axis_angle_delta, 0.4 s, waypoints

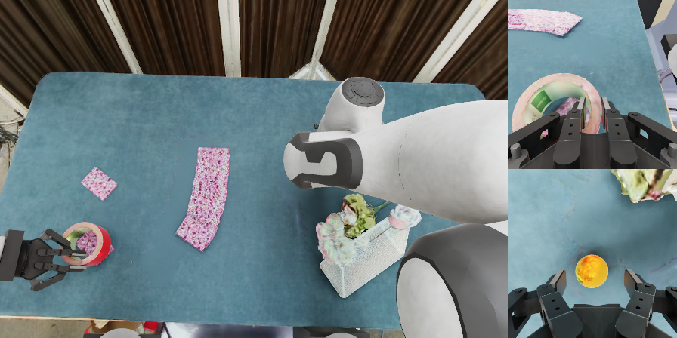R 465 -216 64, 0 0 -100, -93 38 0, 68. L 214 356 66, 2 -70 -71, -100 -2 -1, 18. Camera 154 -39 846, 35 0 -94, 2 -100 1

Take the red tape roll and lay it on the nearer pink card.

right position: 0.7 0.1 -3.1; rotation: 0.24 -0.12 0.96 0.7; gripper: 6.8
left position: 0.1 0.2 -1.4; rotation: -0.25 0.59 -0.77 1.5; gripper: 0.0
